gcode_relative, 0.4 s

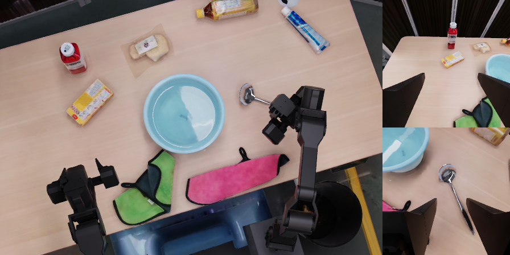R 376 -349 167, 47 23 -85, 53 -85 7, 48. L 354 252 299, 79 0 -62, 1 -100 2, 86. Camera 83 12 1991, 17 -5 -98, -28 -96 0

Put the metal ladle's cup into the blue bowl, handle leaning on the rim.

T1 G91 G1 X13.1 Y-50.2 Z-69.6 A-1.6 B8.2 C15.6 S48.5
